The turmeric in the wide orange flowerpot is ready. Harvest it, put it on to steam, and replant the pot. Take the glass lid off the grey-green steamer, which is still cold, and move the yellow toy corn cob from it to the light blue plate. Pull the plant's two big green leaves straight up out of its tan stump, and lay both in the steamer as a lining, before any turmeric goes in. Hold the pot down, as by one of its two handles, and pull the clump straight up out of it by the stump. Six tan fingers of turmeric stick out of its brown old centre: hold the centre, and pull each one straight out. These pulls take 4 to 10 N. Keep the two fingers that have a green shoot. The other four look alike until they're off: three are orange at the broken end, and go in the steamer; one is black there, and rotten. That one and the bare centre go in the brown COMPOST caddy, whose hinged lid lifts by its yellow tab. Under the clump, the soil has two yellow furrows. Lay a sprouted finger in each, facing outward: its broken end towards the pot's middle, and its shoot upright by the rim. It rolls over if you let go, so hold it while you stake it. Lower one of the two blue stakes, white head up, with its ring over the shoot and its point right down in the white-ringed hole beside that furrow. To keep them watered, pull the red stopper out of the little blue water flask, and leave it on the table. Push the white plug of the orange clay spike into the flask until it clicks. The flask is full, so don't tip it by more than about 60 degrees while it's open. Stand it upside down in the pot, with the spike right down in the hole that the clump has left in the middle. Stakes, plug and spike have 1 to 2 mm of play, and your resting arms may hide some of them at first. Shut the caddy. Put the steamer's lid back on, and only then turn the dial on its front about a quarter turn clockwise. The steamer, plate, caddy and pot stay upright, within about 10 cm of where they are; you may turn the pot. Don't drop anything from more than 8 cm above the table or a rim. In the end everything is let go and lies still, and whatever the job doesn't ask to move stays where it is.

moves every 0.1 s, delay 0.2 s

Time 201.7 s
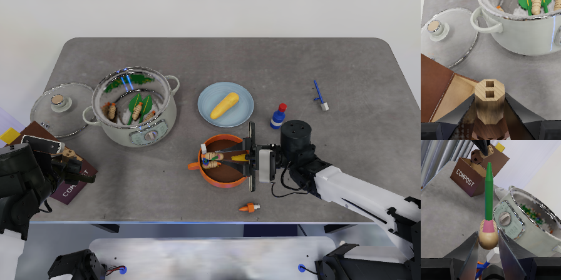C562 R504639314403522511499450587019 L413639314487569571594531487026

L477494503508481490490
L477495503508481490490
L477495503508481490490
L478497503507482491490
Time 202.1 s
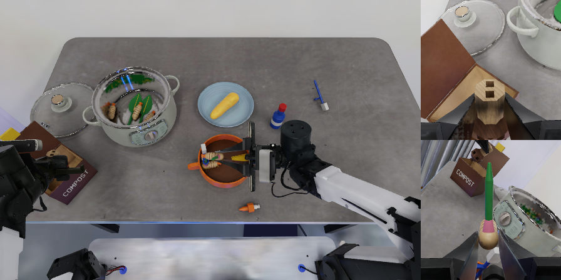C562 R504639314403522511499450587019 L403639313476567571597517516026

L479499503507482492490
L483507504506486494490
L485513504505489496490
L489518505504493499490
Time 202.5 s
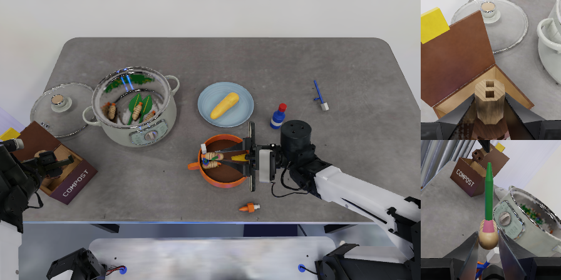C562 R504639314403522511499450587019 L397640314470566569593504537026

L491518506504496501490
L492515507504497502490
L494504506504498502490
L495502505504498502490
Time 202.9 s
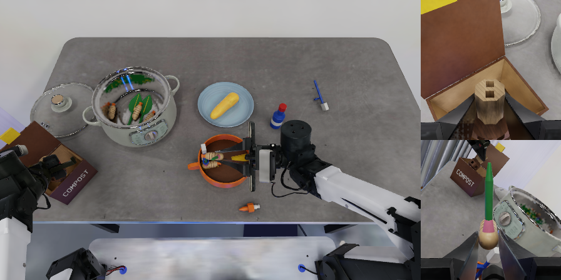C562 R504639314403522511499450587019 L394649314468567567590500543026

L495504505503498502490
L495506505503499502490
L494503505503499502490
L495501505503499502490
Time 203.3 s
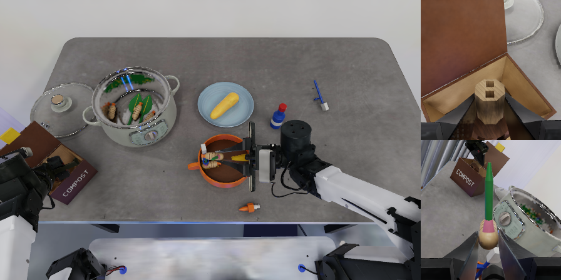C562 R504639314403522511499450587019 L393653316468567567590499544026

L496501505503499502490
L496501504503499502490
L496501504503499502490
L496498504503499502490
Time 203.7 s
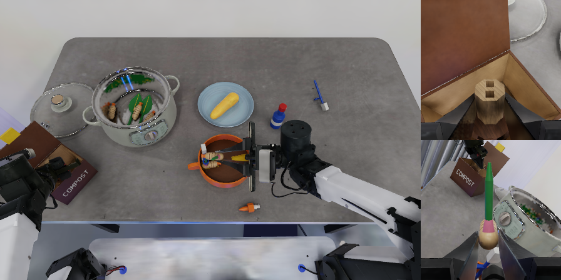C562 R504639314403522511499450587019 L393656316468566567590499544026

L496496503503499502490
L497495503503499502490
L497495502502499502490
L497495502502499502490
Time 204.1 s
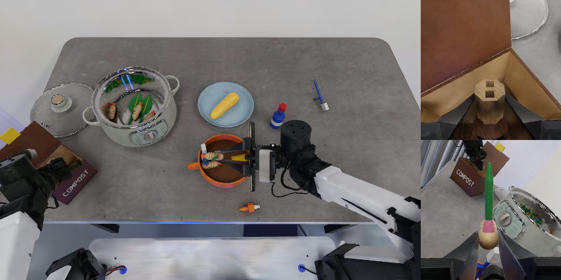C562 R504639314403522511499450587019 L392658317468567567590499544026

L497495502502499502490
L497495502
L498497501
hold
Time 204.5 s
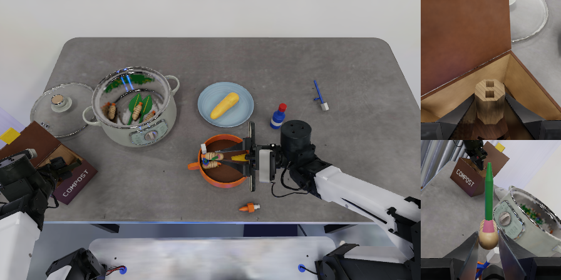C562 R504639314403522511499450587019 L392658317467566568590499544026

hold
hold
hold
L500500500500500500526
L500500500500500500526
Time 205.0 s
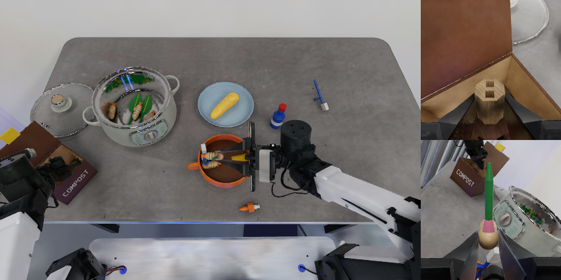C562 R504639314403522511499450587019 L392657318466565568590500544026

L500500500500500500521
L500501499500500500505
hold
hold
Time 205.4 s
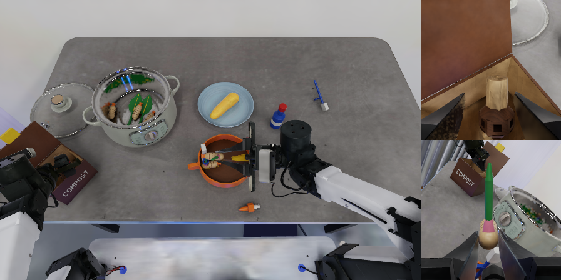C562 R504639314403522511499450587019 L392657318466564569590500544050

L500502499
L501497498
L501491497
L502481494499499499500
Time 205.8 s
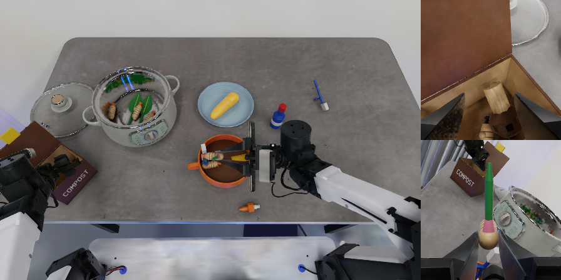C562 R504639314403522511499450587019 L392657318466564569590500544050

L502474492
L501473491496497496500
L500475492494494494500
L498482494491491491500
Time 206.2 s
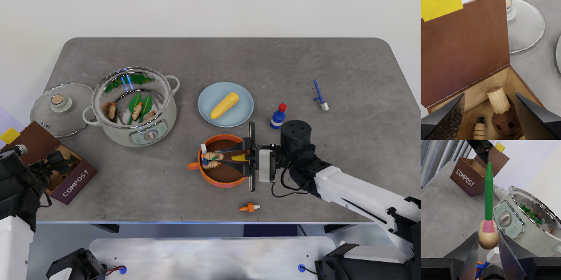C562 R504639314403522511499450587019 L392648316465564569589500545050

L495487496489488490500
L493491498488486489500
L492490499488486488500
L489489503487485488500
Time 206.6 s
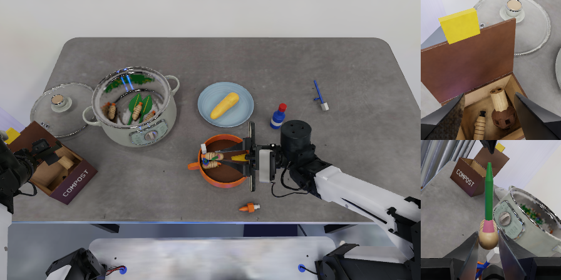C562 R504639314403522511499450587019 L390639316465573558583496555050

L487487505487485489500
L483485508487484491500
L481483510487484491500
L482485509487485492500
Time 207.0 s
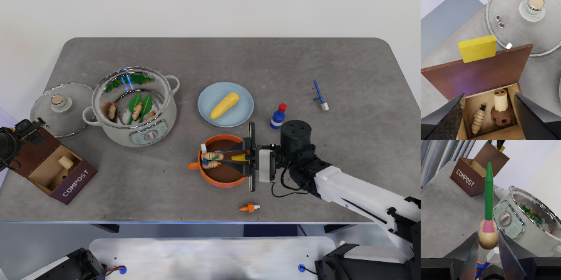C562 R504639314403522511499450587019 L385633320467585540571494570050

L485488506488487493500
L490493502490490495500
L493496499493493496500
L497499497495496498500
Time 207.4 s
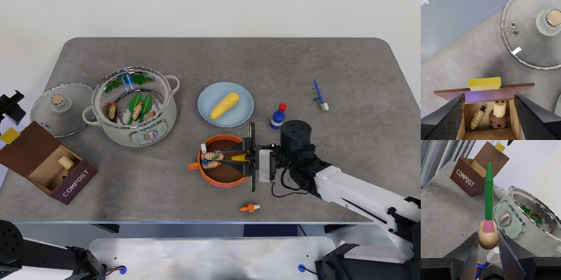C562 R504639314403522511499450587019 L378627325470592524558498581050

L499501496497498499500
L500502496
L500502497
L500502497
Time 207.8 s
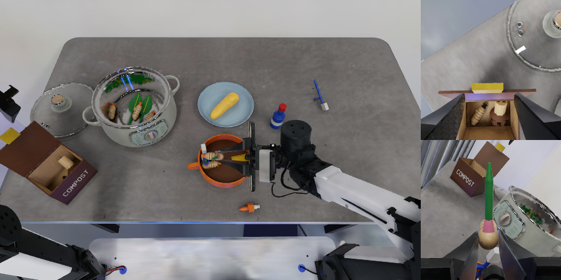C562 R504639314403522511499450587019 L377625325471594519555500584050

L500502497
L499501498
hold
hold
hold
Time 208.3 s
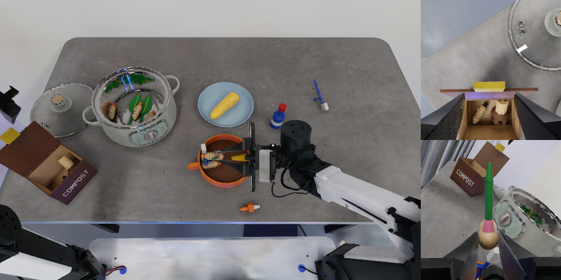C562 R504639314403522511499450587019 L377626325471594518554500584050

hold
L499502500
L499505501
L497510503
L496511504
L497508503
L497507503
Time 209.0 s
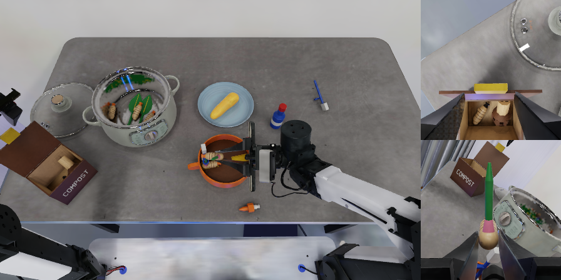C562 R504639314403522511499450587019 L376628325472594517554501584050

L497507503
L497506503
L497506504
L498507504
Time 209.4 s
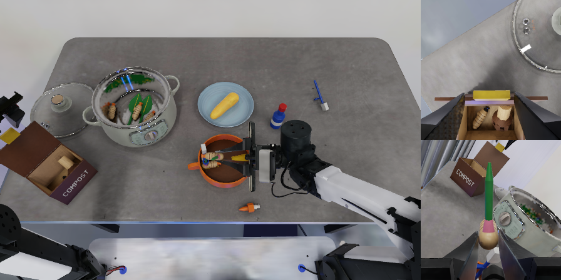C562 R504639314403522511499450587019 L375632325472594517554501584050

L498506503
L499504502
L499501502
hold
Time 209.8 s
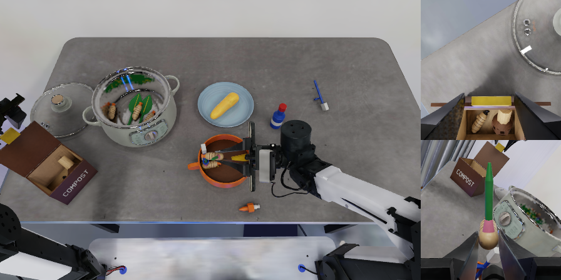C562 R504639314403522511499450587019 L374634326471594517554501584050

hold
hold
hold
hold
hold
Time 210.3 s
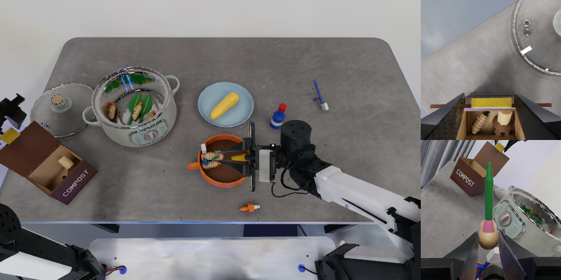C562 R504639314403522511499450587019 L374634326471594517554501584050

L501500500500500499495
L501500500500500499495
L501501500500500499495
L501501499499500500495
L500501499499500500495
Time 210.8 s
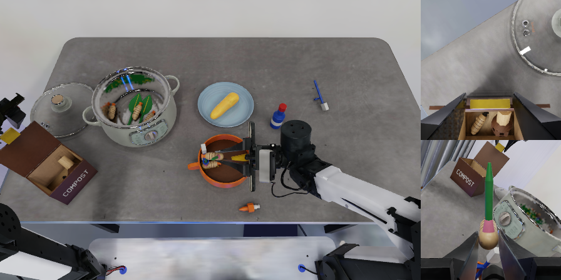C562 R504639314403522511499450587019 L374634327472594518554500584046

L500501499499500500495
L500500500500500500495
L500499500500499500495
L500499500500500500495
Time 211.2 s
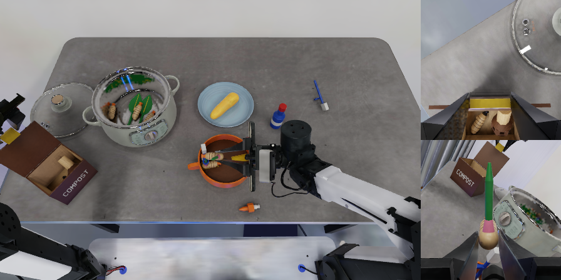C562 R504639314403522511499450587019 L374634326472594517554501584040

L500500500500500500495
L500500500500500500495
L500500500500500500495
L500500500500500500495
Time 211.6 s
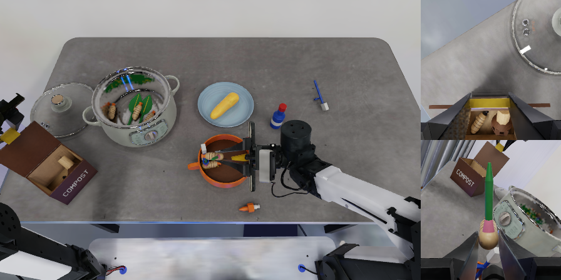C562 R504639314403522511499450587019 L374634326472594517554501584036

L503499498501500502509
L505497496502500503500
L512496492504500506500
L517494488506499509500
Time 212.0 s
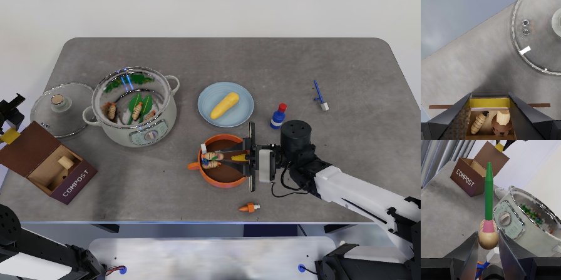C562 R504639314403522511499450587019 L375634326471594518554501584036

L522495485508499511500
L524496484509499513500
L525500483510499514500
L524502483511499514500
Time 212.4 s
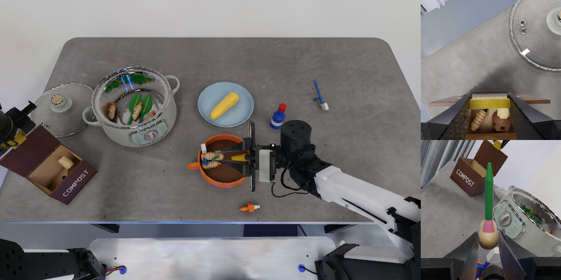C562 R504639314403522511499450587019 L383632321460588525555501584036

L522507484511498514500
L521509485511498514500
L519513487511498514500
L518516487511498513500
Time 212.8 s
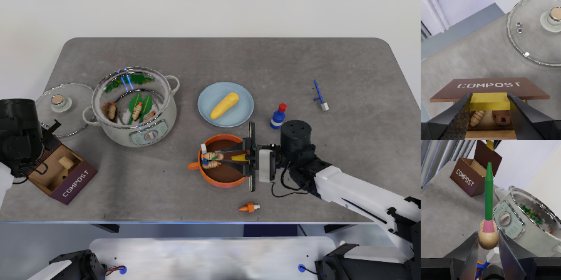C562 R504639314403522511499450587019 L393635314445576535556502583036

L516520489512498513500
L514522490512498513500
L510521493512497512500
L506518496511497510500
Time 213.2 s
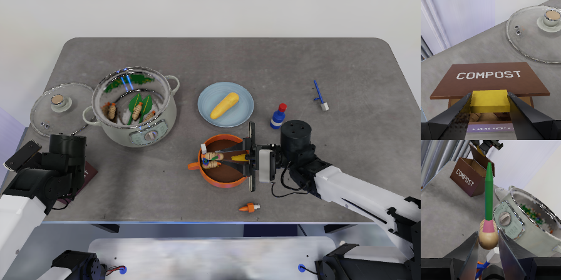C562 R504639314403522511499450587019 L401643309433560543556502583036

L504514498510498508500
L502506499507498505500
L501505500506499504500
L500507500505499504500
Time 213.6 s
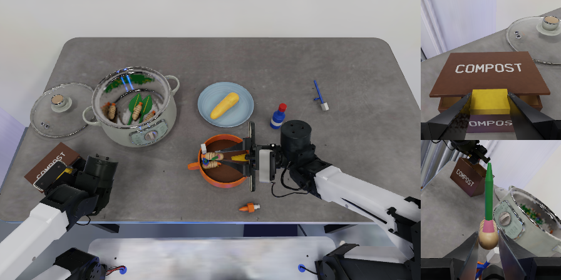C562 R504639314403522511499450587019 L404651307426547548555501584036

L500507500505499504500
L500505500505499504500
L500505500505499503500
L500503500504499502500
